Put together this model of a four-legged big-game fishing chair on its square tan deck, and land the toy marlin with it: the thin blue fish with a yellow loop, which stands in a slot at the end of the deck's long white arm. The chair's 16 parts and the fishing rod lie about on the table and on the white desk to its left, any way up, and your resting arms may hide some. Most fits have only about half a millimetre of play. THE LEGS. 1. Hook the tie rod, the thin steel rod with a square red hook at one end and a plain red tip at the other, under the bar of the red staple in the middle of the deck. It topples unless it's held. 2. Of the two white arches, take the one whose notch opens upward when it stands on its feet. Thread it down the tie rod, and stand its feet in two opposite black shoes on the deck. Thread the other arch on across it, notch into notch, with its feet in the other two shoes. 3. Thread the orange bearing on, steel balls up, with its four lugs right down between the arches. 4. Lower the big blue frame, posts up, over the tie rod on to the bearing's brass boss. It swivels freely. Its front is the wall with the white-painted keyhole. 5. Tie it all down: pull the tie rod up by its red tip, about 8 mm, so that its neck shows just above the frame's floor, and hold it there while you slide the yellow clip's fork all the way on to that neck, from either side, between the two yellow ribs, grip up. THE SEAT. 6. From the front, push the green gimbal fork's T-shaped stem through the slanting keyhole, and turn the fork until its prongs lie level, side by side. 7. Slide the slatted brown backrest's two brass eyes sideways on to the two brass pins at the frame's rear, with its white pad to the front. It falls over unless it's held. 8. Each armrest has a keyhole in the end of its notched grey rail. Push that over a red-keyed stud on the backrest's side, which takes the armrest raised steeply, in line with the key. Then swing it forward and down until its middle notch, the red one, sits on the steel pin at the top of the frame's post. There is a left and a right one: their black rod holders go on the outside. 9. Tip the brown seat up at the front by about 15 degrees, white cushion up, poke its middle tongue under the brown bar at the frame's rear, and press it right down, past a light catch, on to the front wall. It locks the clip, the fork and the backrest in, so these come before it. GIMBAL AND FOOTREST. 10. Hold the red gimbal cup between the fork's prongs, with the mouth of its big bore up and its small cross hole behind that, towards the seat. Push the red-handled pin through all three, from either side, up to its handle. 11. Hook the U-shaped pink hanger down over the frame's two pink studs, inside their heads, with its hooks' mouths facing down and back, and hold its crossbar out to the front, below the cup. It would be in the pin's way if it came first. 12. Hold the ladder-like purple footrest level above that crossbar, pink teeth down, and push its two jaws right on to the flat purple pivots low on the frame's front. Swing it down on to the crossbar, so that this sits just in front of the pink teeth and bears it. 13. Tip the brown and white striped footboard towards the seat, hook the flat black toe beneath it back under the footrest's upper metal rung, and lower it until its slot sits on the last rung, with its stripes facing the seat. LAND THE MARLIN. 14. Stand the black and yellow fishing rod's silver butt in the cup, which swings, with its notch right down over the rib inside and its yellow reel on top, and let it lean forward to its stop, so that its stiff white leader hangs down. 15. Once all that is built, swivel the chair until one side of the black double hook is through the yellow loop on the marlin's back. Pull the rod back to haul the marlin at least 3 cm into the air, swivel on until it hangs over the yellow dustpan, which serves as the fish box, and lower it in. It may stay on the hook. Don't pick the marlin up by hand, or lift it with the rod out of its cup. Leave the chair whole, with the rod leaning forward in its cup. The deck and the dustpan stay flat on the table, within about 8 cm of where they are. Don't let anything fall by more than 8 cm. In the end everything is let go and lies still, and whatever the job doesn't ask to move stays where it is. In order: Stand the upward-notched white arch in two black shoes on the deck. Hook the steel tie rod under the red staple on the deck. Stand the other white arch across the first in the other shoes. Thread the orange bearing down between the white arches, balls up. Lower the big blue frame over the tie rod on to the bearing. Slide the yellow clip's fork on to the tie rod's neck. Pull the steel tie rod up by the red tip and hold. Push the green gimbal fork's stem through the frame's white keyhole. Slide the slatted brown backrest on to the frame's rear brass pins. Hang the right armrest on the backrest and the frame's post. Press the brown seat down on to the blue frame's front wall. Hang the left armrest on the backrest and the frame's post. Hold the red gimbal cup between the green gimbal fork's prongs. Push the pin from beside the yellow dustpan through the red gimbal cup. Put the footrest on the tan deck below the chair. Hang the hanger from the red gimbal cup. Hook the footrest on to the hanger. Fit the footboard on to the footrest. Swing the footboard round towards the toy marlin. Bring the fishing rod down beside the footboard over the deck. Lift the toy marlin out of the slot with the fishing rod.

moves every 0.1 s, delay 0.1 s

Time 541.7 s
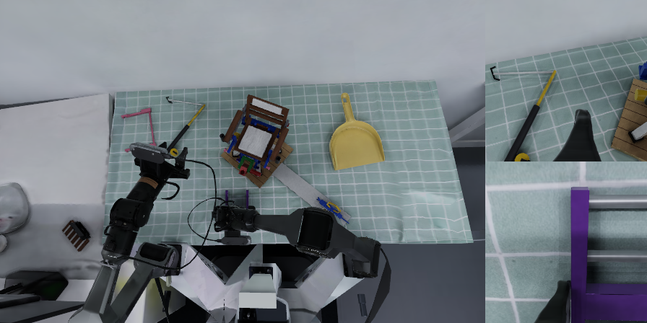C572 R478763286504598520400504502080 L442692323524550583596500473054

R498501500
R498501500
hold
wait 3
R500501500500500500514
R500501500500500500514
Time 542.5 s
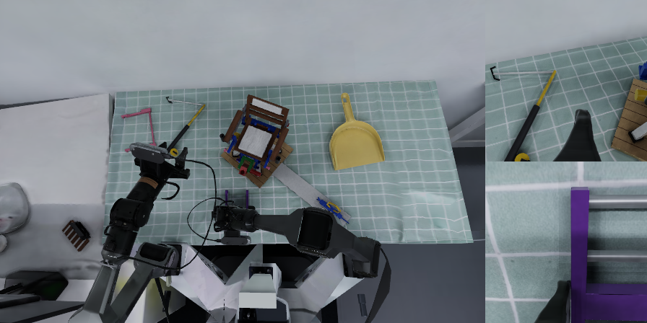C572 R478763286504598520400504502080 L442692323524550583596500473054

R500501500500500500512
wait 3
R500493499
R500487498
R499475496
R499464495
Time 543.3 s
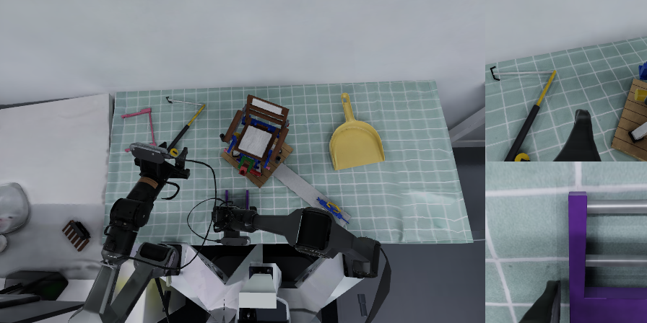C572 R477764286504598520400504503092 L442692323524550583596500473054

R500469496
R501480497
R502490497
R501493498
R501493498
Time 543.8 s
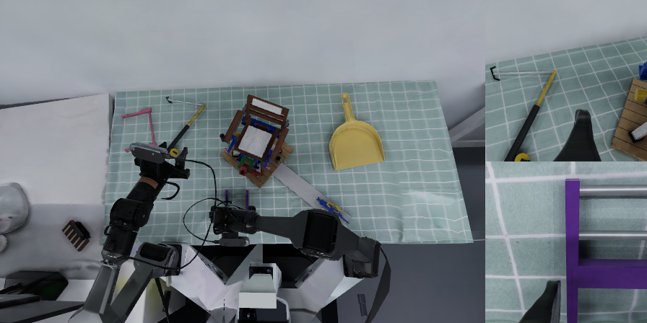C572 R477757285504598521400504502092 L442692323524550583596500473054

R501494498
R500495499
R500498500
hold
hold
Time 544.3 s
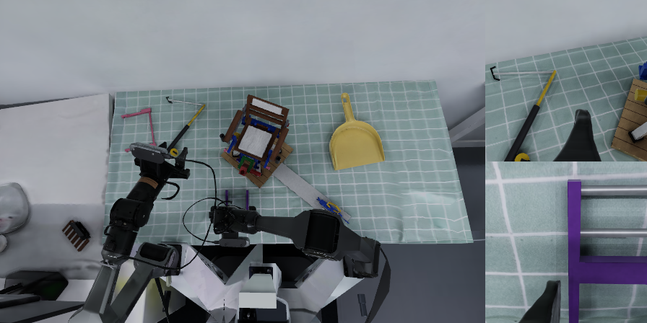C572 R477755285504598520400503502092 L442692323524550583596500473054

hold
R501493502499504502500 L498502504499500503500
R503485503499507504500 L496504508498501507500
R506479508498513506500 L492508513495503513500
R509477511497517508500 L488511516493504517500
R514479515496521508500 L485516519491505520481
R516481516495523509500 L483518520489506521481
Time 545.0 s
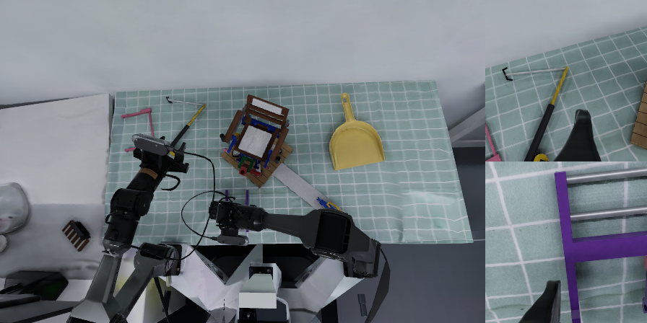C572 R478746287497598518401494516092 L439694329518557580594513469045

R516482516494524509500 L481521520488508521490
R516482515494524510500 L479522520487509521500
R516482515495523510500 L478523519486510520500
R515483514495523511500 L478524518486510519500
R514483514495523512500 L477526517485510518500
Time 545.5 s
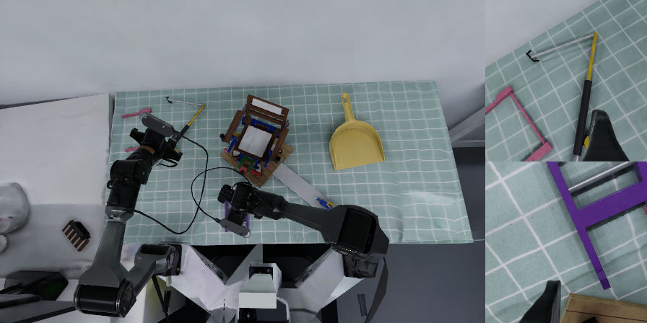C572 R485737292489599513412484545092 L431703339508573567583532455035

R514484514495524512500 L476527516484511517500
R514484514495524512500 L473528514484512516500
R514484515495524512500 L471529513483513516500
R514484514495523512500 L470531511483514514500
R515484514495523512500 L469533510482514513500
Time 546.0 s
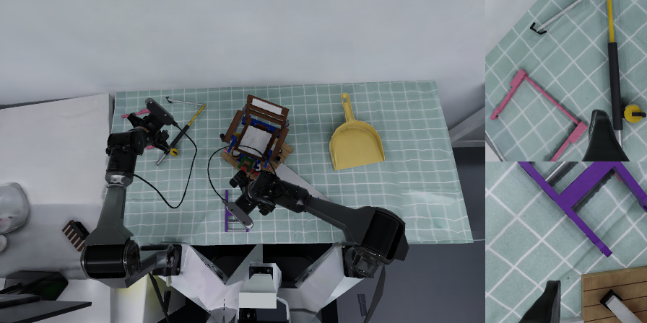C572 R491729297477597512433475570092 L421714347501586551567537436035

R510490510497517508500 L478523504487510509500
R510491510497517508500 L479524502487510508500
R511490510497518509500 L476526502486511508500
R510492509497515508500 L479522501488509507500
R510491509497516509500 L477526499486510506500
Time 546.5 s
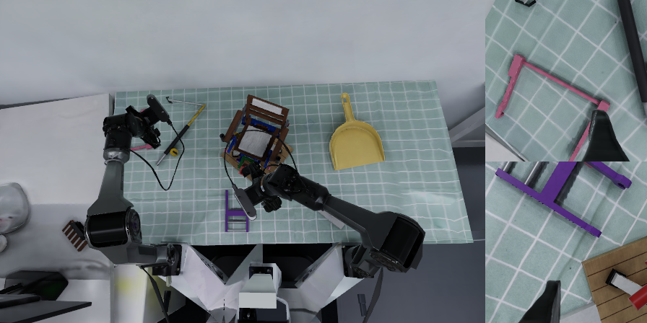C572 R496723300469594514453472584092 L411724351497593536553531421035

R511490510496517510500 L475528498485511505500
R510492509497516508500 L478525497487510504500
R510491509497516509500 L477527495486511504500
R511491509497517509500 L476529495485512503500
R511492509497516509500 L477528494486511503500
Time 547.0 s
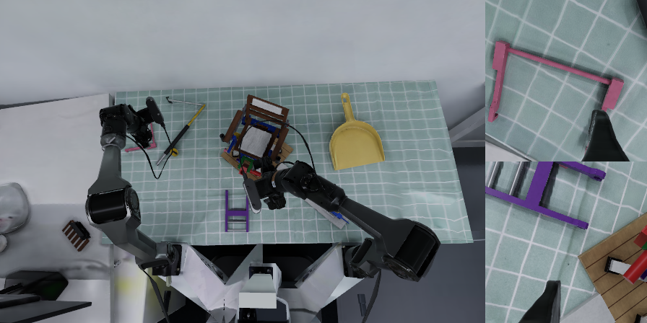C572 R500719302463591517473471592092 L402734353496598522540521411035

R511491509497516509500 L477531491486511502500
R511491509497516509500 L477533490486512501500
R511492509497516509500 L478533491486511500500
R513490510497518511500 L481535490488510500500
R515488510496520513500 L485536489489509500500
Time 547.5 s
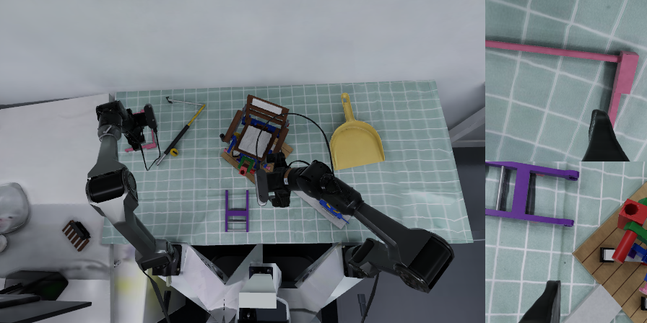C572 R505714304456587522494473596092 L393748352497600507526507404035

R517486511496522514500 L491524490492506500500
R517486511496523514500 L495511493495504500500
R518487510496523515500 L497501496
R518487510496523515500 L498499497
R519487509496522515500 L499499496
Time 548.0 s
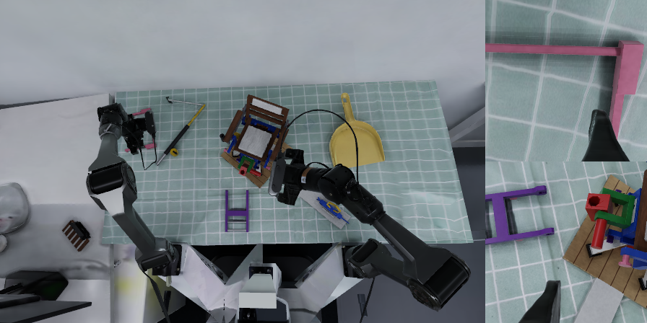C572 R512708306448580531526479594092 L391754351498600501522502402035

R519487509496522516500 L499500495
R519488509496522515500 L499500495
R517489508496520514500 L500500495
R513492507497516511500 L500500496
R511494507498513510500 L501500497
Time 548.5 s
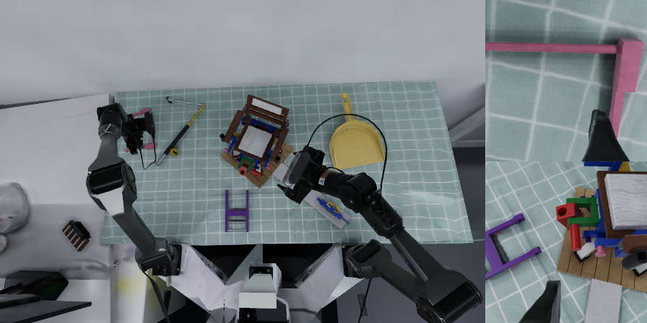C572 R519702307444572541551490585092 L391754351498600501521501402035

R510496507499512508500 L501500498
R509496506499511508500
R508497506499510506500
R508497506499509506500
R509497506499510507500
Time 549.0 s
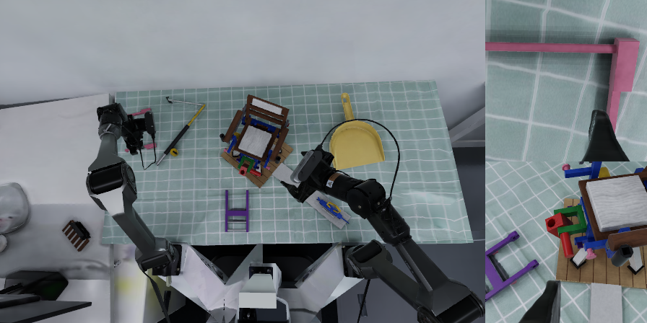C572 R522700308443568547560496580092 L391754350498600500521500402035

R508498506499509507500
R506499506499507505500
R504500506500505503500
R503501506500504502500
R502501505500504501500
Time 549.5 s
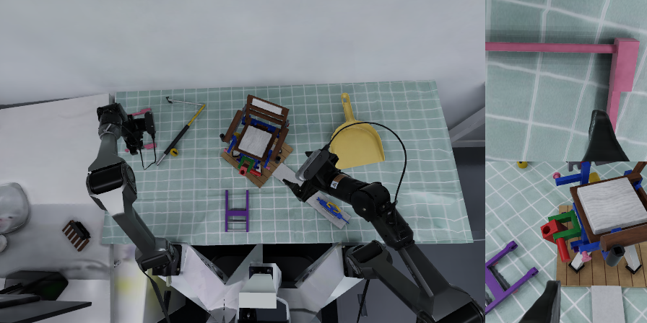C572 R523699308442565549565500576092 L391754350498600500521500402035

R502501505500503501500
R502501505500503501500
R502502504
R501502503
R501501502
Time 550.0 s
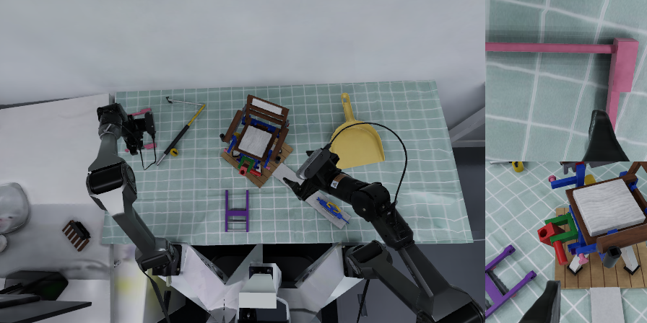C572 R524699309443565551567501575092 L391754350498600500521500402035

hold
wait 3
L506506501
L511511502
L513513504
L511515506
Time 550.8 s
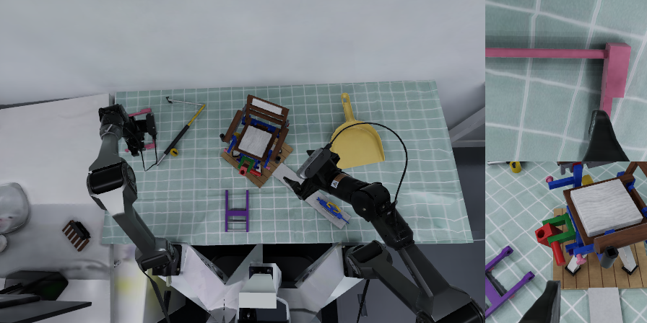C572 R524699309443564551567501574092 L393756349499600498521498402035

L507516506
L504516505
L503515504
L503514504
L503514504
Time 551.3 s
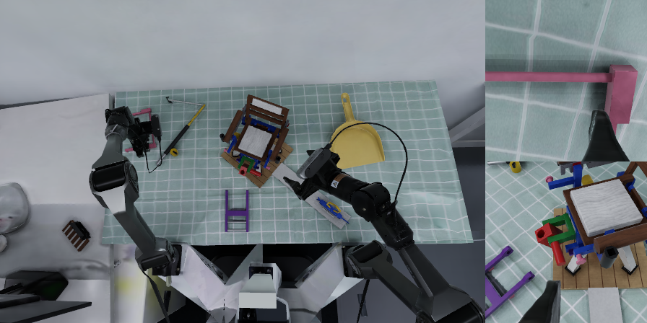C572 R524699309443564551567501574092 L394760349498600499521499402035

L503514504
L502512504
L502509504501500500464
L502506504501500500464
L502505504501500500479
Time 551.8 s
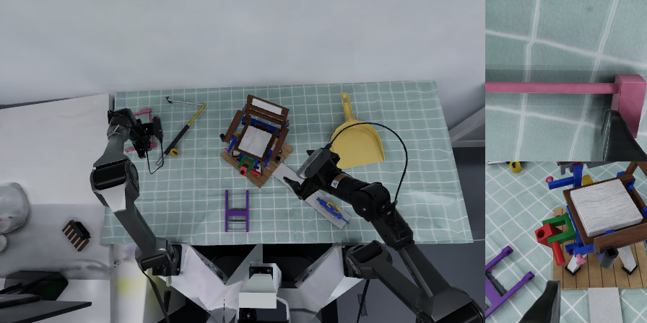C572 R524699309443564551567501574092 L395763350498600499521499402013

L502505503501500500487
L502505503501500500487
L501505503501500500487
L501505503
L501504503
L501504502
L501504502
L501504502
L501504502
L501504502
L501504502
L501504502
L501504502
L501504502
L501504502
L501504502
L502493502
L502481501
L505467500502500498490
L506454499504499497490
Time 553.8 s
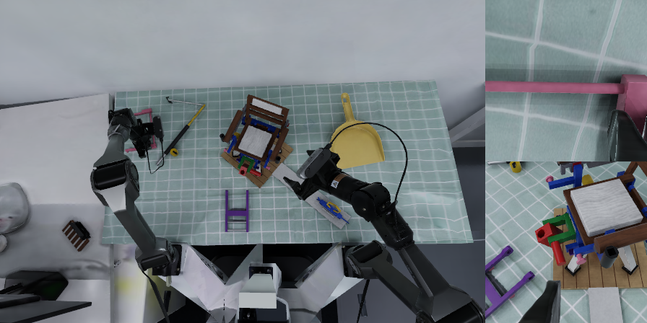C572 R524699309443565551567501574092 L395762350498600499521499402013

L506446498505499496490
L510445496507499494490
L512446493508499493490
L514447490509499491490
L510461490506499493490
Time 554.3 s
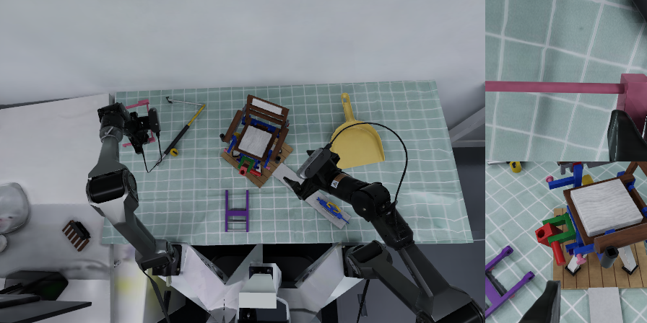C572 R524699309443565551567501574092 L400743350505599509522508403013

L515464489506496491490
L520463489507492489490
L520464490507491490490
L522464493507487489490
L525465494506484487490
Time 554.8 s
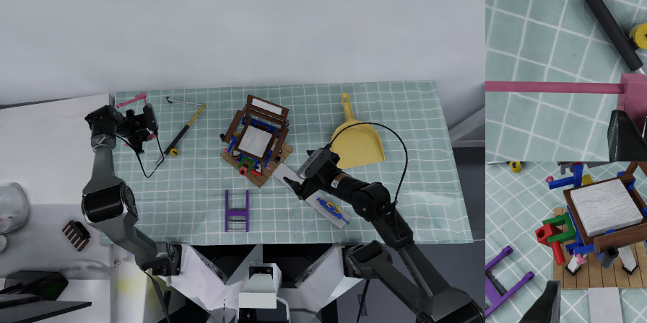C572 R524699309443565551567501574092 L406732347514597519532514406013

L527467495505481486490
L528468497504480485490
L528470498503479485490
L529472498502479485490
L528473498501480485490
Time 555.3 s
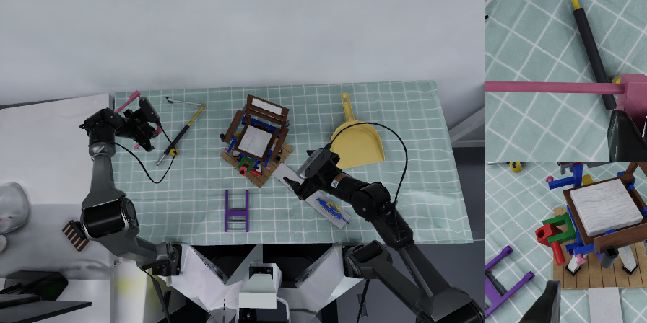C572 R524699309443565551567501574092 L416723347524593528559509420013

L527474499500480485490
L525475500499480485490
L525475500499480485490
L525476500498480485490
L525476500498480485490
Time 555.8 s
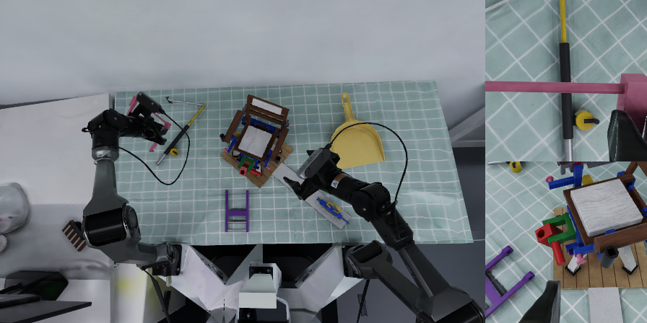C572 R524699309443565551567501574092 L425717348531589533578496438013

L524477500497480485490
L523477500497480484490
R500502499502498497500 L523477500497481484490
R500503498503496495500 L523476500497481484490
R500504496505493492500 L523477499496482484490
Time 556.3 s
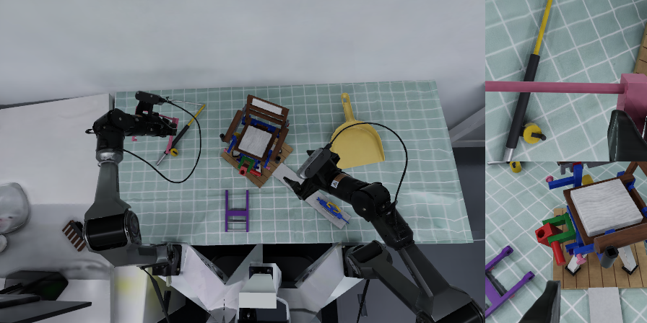C572 R524700309443565551567500574092 L434712348538585536590474466013

R500505495507491489500 L523477499495482484490
R500507494509488486500 L523477499495482484490
R501507494510486485500 L523476499495482484490
R502506494511486484460 L522476500495484485490
R502506495510487485460 L519477500496486487490
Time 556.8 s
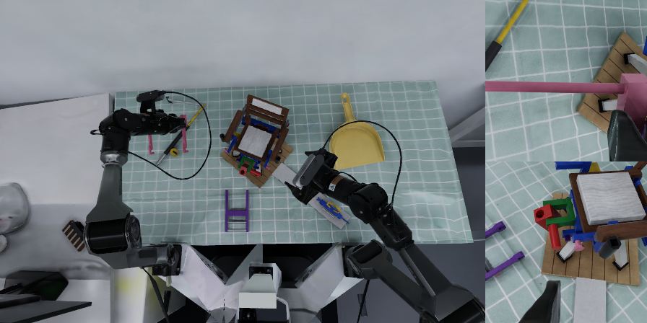C572 R524702307447569549554483582079 L443708348544582537589454494013

R502505496509489487460 L516478500497489489490
R501502497507492491477 L511479500500493493490
R501501498505493493490 L509479500501494494490
R501501498505493493500 L509479501502495494490
R501501498506493493500 L510478501501494493490
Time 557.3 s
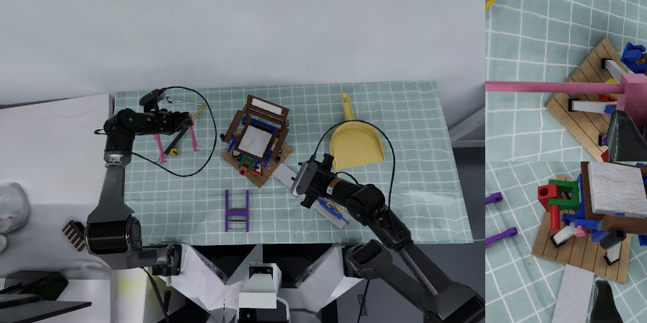C572 R524703306450571549542471586037 L447707348547580537584447509013

R501502498506493492500 L510478501501494493490
R501502498506493492500 L510478500501494493490
R501502498505494494500 L508479500502496494490
R501501499504496496500 L506480500503498496490
R501500499503498498500 L504482501504500498490
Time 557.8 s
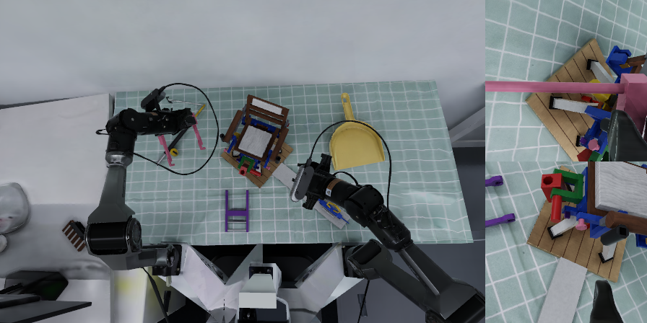C572 R525704306452572549534464587037 L450705348549579537579442518013

L503482500504500499490
L502483500505501499490
L502484500505501499490
L501486500504501499490
L500491500
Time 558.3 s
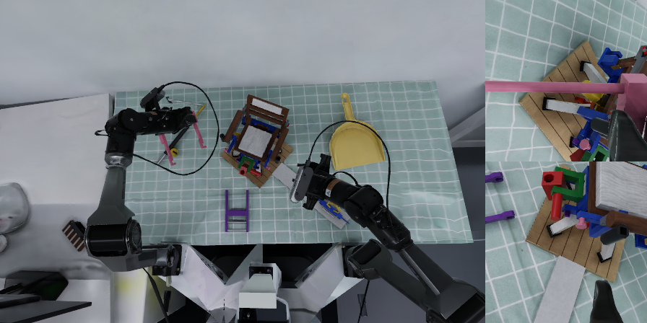C572 R525704306452573549532462587037 L450702348550577540579440516013

L500496500
hold
hold
hold
hold
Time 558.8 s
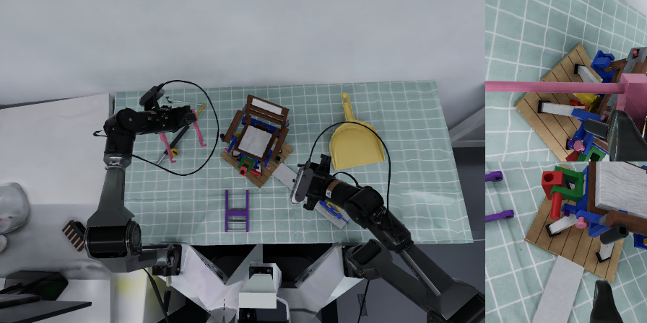C572 R525704305452572550532461587037 L451700348551576540579440515013

hold
R501501499503495494500 L507497499496495495490
R501502498507490489500 L514493499492490490490
R502502498510487485500 L519490500489485486490
R503502499512485483500 L523489499488485484490
